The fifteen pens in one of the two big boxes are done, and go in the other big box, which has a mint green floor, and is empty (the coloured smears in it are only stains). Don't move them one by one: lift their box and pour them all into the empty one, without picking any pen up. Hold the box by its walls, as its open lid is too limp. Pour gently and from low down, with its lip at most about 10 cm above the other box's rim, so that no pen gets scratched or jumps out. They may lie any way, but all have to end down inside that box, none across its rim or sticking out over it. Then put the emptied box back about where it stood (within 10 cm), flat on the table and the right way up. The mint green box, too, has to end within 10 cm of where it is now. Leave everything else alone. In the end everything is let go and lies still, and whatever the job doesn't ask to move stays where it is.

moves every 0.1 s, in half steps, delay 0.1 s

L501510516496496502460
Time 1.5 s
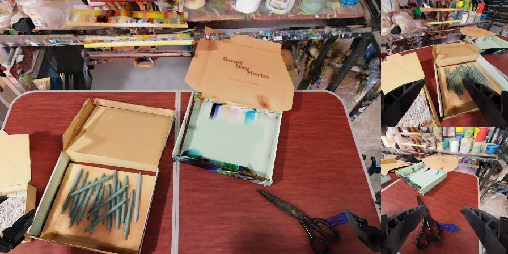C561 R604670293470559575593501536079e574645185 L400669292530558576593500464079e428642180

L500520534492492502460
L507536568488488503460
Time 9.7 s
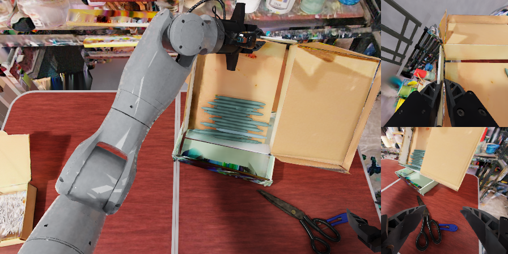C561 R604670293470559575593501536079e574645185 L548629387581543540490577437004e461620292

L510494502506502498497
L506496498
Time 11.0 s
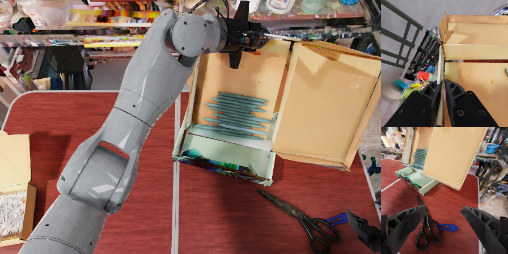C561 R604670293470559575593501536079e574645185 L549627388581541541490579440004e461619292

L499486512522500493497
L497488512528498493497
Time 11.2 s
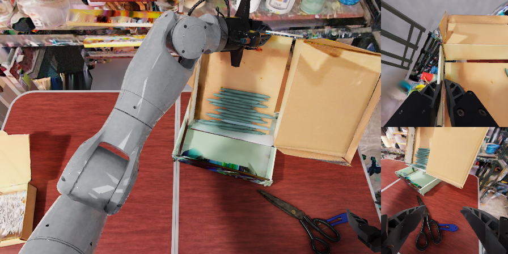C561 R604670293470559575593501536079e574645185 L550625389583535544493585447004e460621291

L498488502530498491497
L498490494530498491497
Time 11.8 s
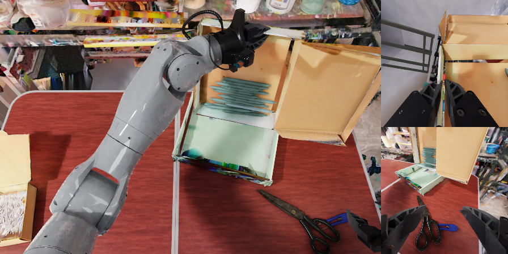C561 R604670293470559575593501536079e574645185 L547622385583513554501597475004e453634284

L487496443524500493497
L487496445522500493497
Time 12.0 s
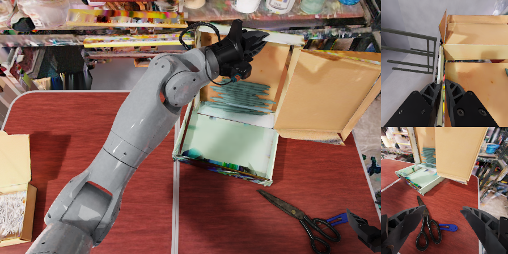C561 R604670293470559575593501536079e574645185 L546621380583506555503599485004e449640280

L486494447522500493497
L484496447522498493497
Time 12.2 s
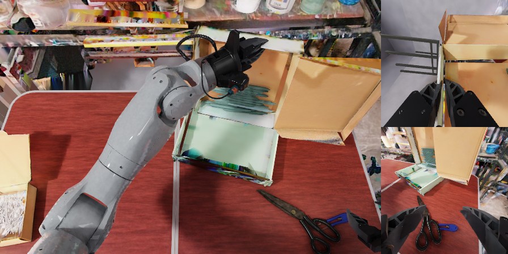C561 R604670293470559575593501536079e574645185 L545620375583499555506600493004e446644276

L484502447522498493497
L486504447522500493497
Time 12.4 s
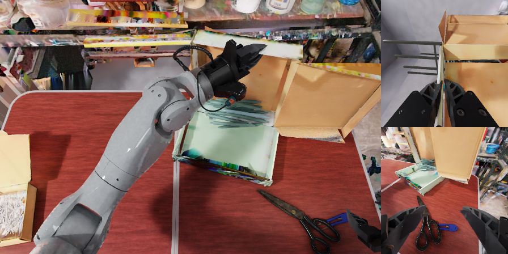C561 R604670293470559575593501536079e574645185 L543619370583492555509600502004e443647272

L488508451522500495497
L490510455522500495497
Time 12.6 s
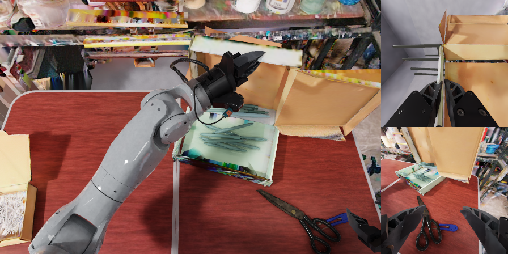C561 R604670293470559575593501536079e574645185 L542619365582485555511599510004e441650268

L492508460522500493497
L492508462522498493497e493520468
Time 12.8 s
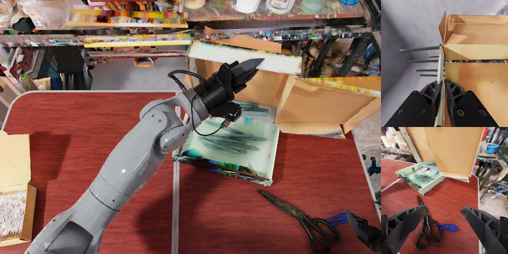C561 R604670293470559575593501536079e574645185 L541619360582478553513597519004e439652265

L490510461524498493497e493518468
L488512461524498493497
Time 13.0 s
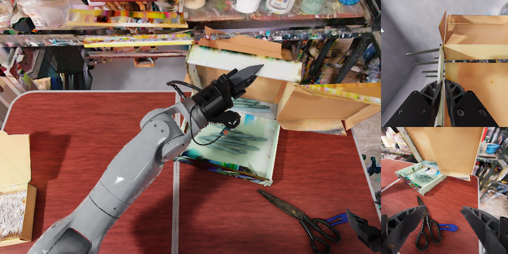C561 R604670293470559575593501536079e574645185 L540619356581471551516595528004e438653262

L488518461526498493497
L490524457526498493497
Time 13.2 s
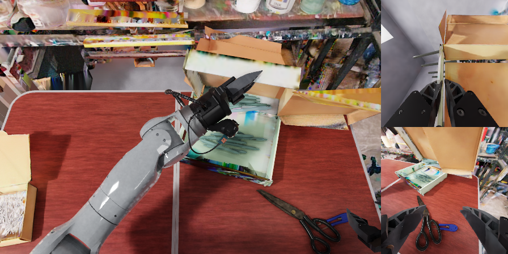C561 R604670293470559575593501536079e574645185 L539619352580464548519591538004e437655259

L492526464518498497497
L491524472510500498497
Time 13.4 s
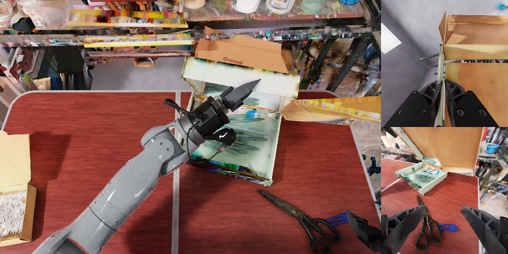C561 R604670293470559575593501536079e574645185 L538621348578457545520586546004e436656257

L495514486
L498510498
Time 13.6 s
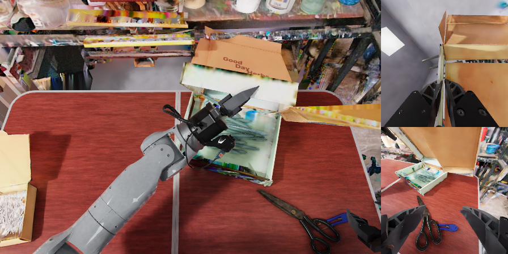C561 R604670293470559575593501536079e574645185 L537622345578455544521585549004e435656256

L500506502
L500504502
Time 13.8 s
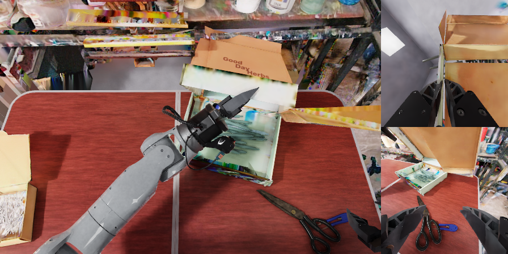C561 R604670293470559575593501536079e574645185 L537623345578455543521585549004e435656255

L500504500
L500504500
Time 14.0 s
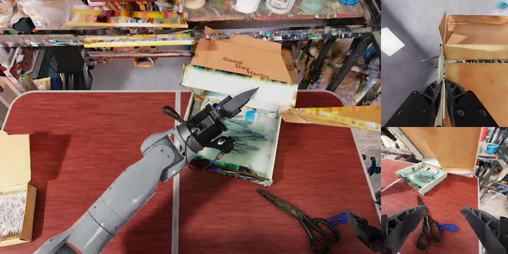C561 R604670293470559575593501536079e574645185 L537623345578455544521585549004e435656255

L500504502
L500504500
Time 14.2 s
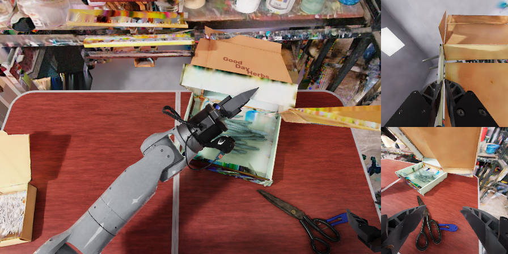C561 R604670293470559575593501536079e574645185 L537623345578455544521585549004e435656255

L500504500
L500504500
L500504500
L500504502
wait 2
L496498500
L492494500496498502497
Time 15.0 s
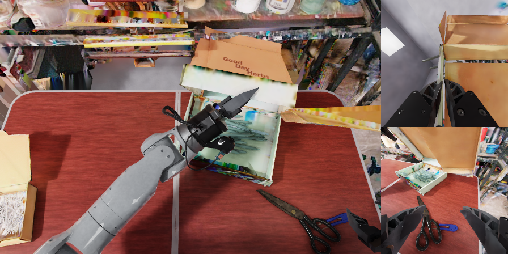C561 R604670293470559575593501536079e574645185 L537623345578456544521585549004e435656255

L482484503490494502497
L472476505486492501497
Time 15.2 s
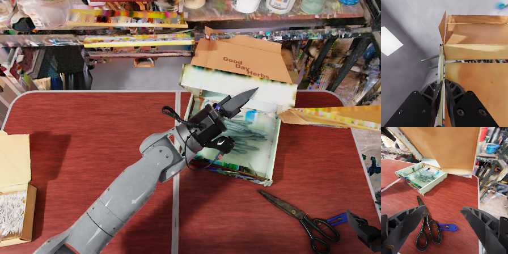C561 R604670293470559575593501536079e574645185 L536622345578458547519587546004e434656254

L460468506482488503497
L452464508480486505497
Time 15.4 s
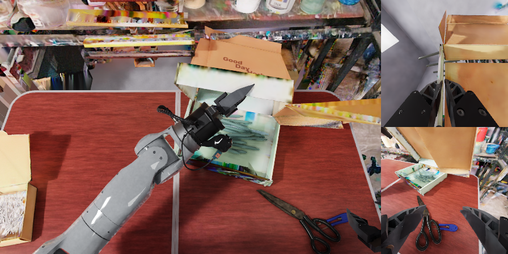C561 R604670293470559575593501536079e574645185 L533620346577462551517589542004e432657252

L440458507474482503497
L430458509468478503497
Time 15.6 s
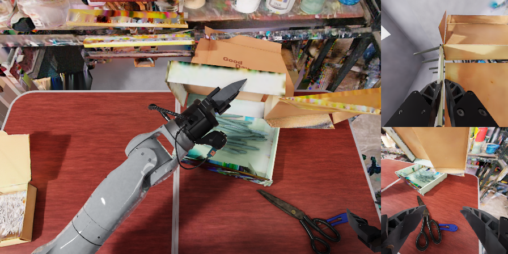C561 R604670293470559575593501536079e574645185 L528618348575469559512593534004e430657250

L418460506464476502497
L408464508460474500497
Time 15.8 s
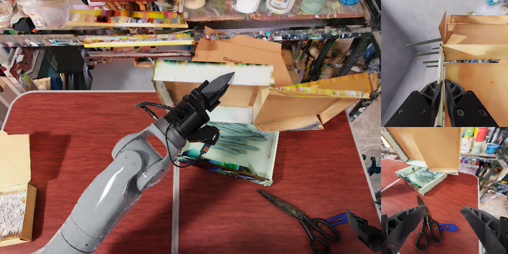C561 R604670293470559575593501536079e574645185 L519614349568481571508598518004e427657247

L396478505456472498497
L388490501454470496497
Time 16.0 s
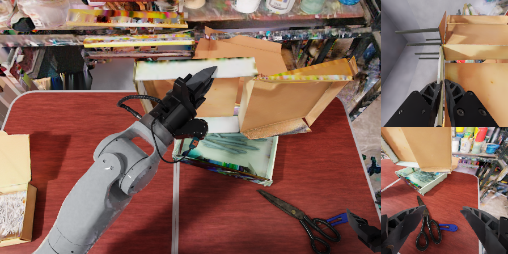C561 R604670293470559575593501536079e574645185 L511613350562491578507600506004e425657246

L382502497452468494497
L378508492452468492497
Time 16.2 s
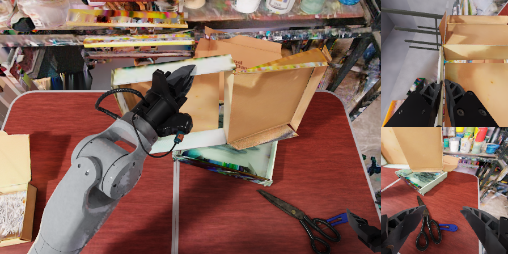C561 R604670293470559575593501536079e574645185 L499613350553505585508599489004e424656245

L376522488455468488497
L373532486457466486497e488498489
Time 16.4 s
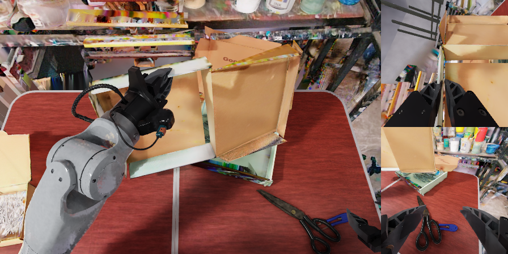C561 R604670293470559575593501536079e574645185 L487616349544520588514595472004e422656244

L371552478455466482497e487500473
L369564474455464480497
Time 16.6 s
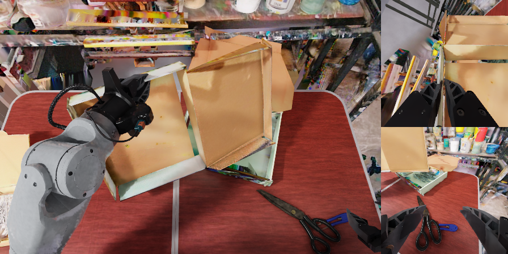C561 R604670293470559575593501536079e574645185 L475621347535532588523588459004e421655243

L369580470457460478497
L372588464459458474497
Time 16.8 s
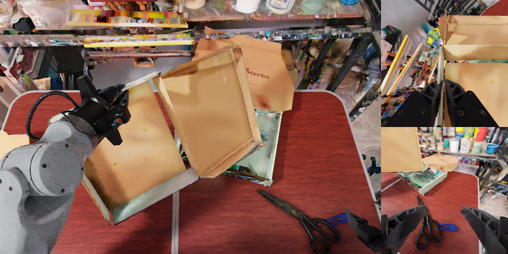C561 R604670293470559575593501536079e574645185 L461628344526544586536578449004e419655239

L378600456461458470497
L378604454463456470497e501506424
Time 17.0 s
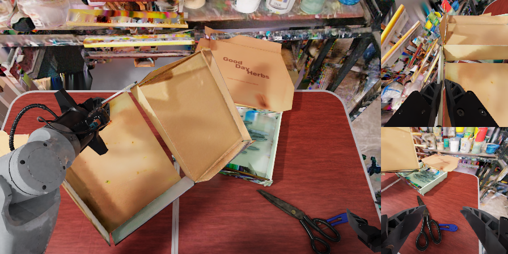C561 R604670293470559575593501536079e574645185 L449637341518554582551566445004e419656233

L384612449466454466497e518508421
L386612447470452465497
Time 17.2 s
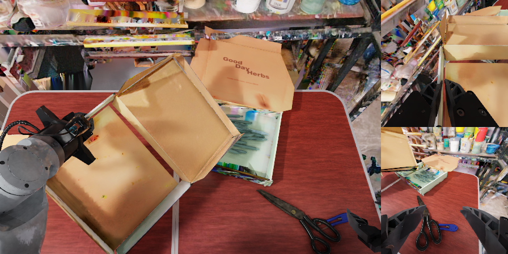C561 R604670293470559575593501536079e574645185 L438647336513562577567553447004e420657226

L398610445474450463497
L404604446478452465497
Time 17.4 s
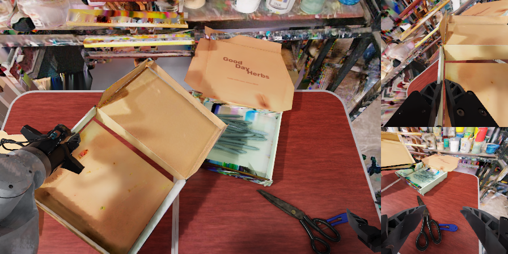C561 R604670293470559575593501536079e574645185 L427658331508568573581538455004e424658219

L422598450483458467497
L430594455487460469497
